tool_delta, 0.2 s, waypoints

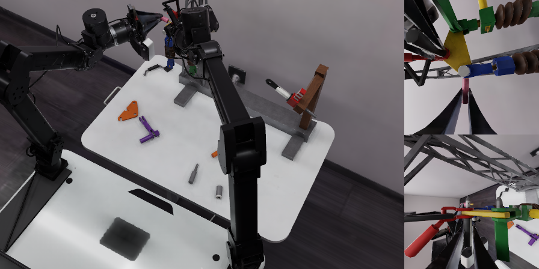R -77 854 937, -41 44 80, 42 87 -26, 14. L -119 876 1012, 88 -3 48, -6 98 19, 11. Camera 1233, 0 82 57, 100 0 0

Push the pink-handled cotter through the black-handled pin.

R500500500500500500486 L504471506512501510489
